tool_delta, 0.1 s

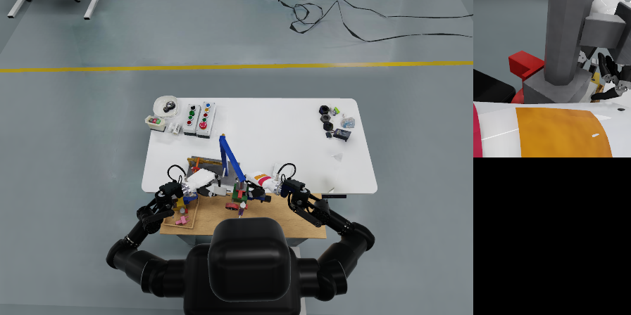R 13 1016 346, -85 37 -38, -45 -13 88, 20, tips -70 114 181, -80 165 200, -69 120 144, -87 119 134, -108 124 126. L -88 1052 358, 68 64 -35, 36 12 92, 35, tips -1 138 172, 4 197 183, 17 144 132, 32 153 122, 53 161 116. Camera 1237, 0 90 44, 100 1 0

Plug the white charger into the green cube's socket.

R500500500500500500484t500500500i500500500 L496503500501499500484t500500500i500500500
